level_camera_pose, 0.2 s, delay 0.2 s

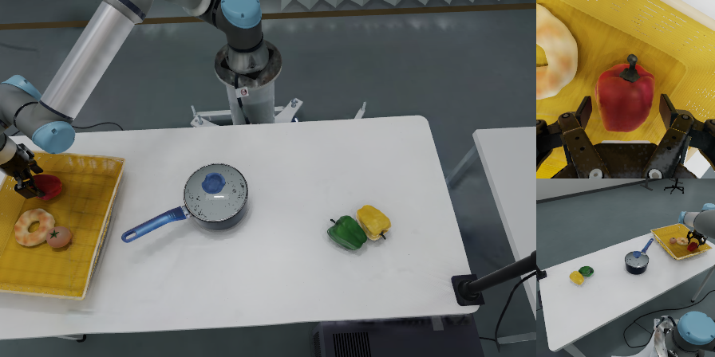R -661 961 478, 1 100 0, -33 0 95, 76. Camera 1022, -2 89 45, 100 2 0
R335740370501600500467500595076

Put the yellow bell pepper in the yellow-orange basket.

R335719370501600500467501595076
